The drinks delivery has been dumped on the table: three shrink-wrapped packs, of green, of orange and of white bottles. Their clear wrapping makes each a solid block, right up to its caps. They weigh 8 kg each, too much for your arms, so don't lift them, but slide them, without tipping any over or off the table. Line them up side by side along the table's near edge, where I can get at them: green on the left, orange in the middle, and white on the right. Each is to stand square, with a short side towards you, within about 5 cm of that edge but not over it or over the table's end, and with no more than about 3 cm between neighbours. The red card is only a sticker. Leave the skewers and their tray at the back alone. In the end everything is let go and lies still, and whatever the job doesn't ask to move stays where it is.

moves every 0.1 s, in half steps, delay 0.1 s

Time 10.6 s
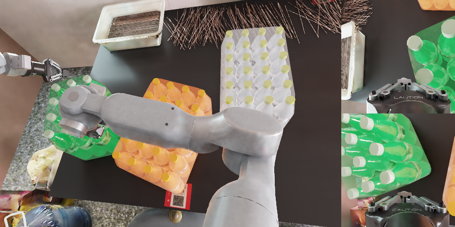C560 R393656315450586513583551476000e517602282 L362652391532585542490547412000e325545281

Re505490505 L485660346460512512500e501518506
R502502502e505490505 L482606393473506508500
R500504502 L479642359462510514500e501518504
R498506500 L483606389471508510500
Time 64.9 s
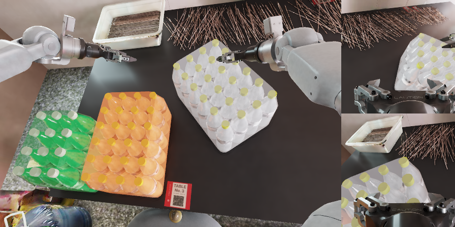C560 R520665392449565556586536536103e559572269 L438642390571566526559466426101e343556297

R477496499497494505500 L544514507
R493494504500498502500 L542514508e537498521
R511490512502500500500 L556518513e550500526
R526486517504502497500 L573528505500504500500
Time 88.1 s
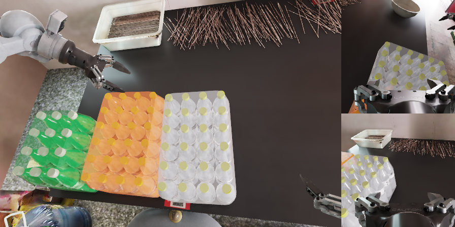C560 R557636279471555578596510528101e562516174 L444621341573564477501465406102e339535292

L423502491
L454502495
L456500495
L441500490
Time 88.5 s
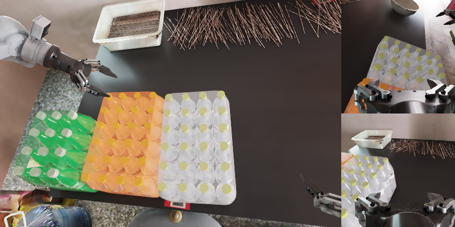C560 R557636280471555578596510528101e562517173 L433621339573564477501465406102e333535286

L429502492
L454502495
L464502495
L464500495
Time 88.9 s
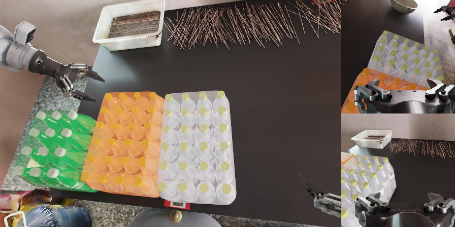C560 R557636279471555578596510528101e562517172 L422621337573564477501465406102e328535281

L463502497
L469500498
L474500501
L480500502
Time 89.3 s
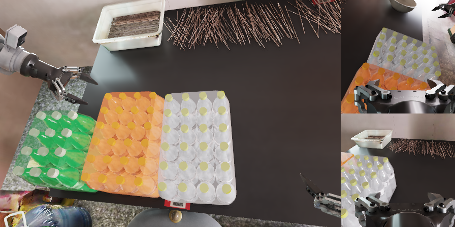C560 R557636279471555578596510528101e562517172 L416621335573564477501465406102e325536278

L482502502
L482500502
Re496506491 L482500502
Re496506491 L482500504
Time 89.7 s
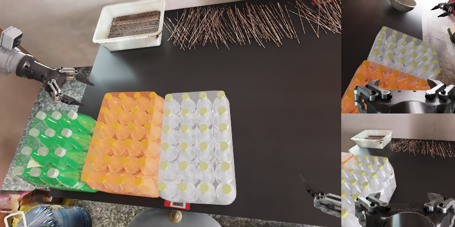C560 R557636279471555578595510528101e562517172 L413621335573564477501465406102e324536277

L485502505
L491500506
L493500506
L495500505
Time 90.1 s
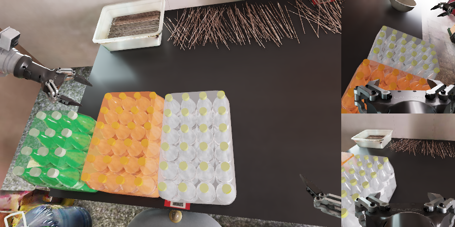C560 R557636279471555578596510528101e561518171 L411621335573564477501465406102e323536276

L495502505
L495502505
L496500503
hold
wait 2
